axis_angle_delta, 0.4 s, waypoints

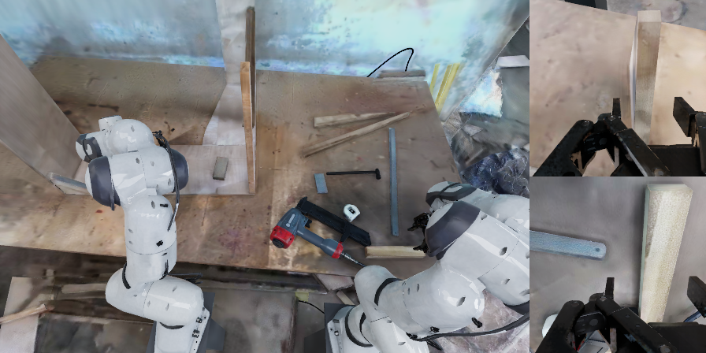R 316 -539 94, -2 31 -95, -100 -8 0, 73. L 373 562 115, -55 -15 -82, -27 96 0, 56. Camera -116 17 1141, 54 3 -84, 8 -100 1

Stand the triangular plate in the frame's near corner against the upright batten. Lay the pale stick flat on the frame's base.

right position: -2.0 -4.7 0.3; rotation: 0.12 0.30 0.95 0.3; gripper: 7.3
left position: 0.0 0.0 0.0; rotation: -0.17 0.15 0.97 0.1; gripper: 5.6
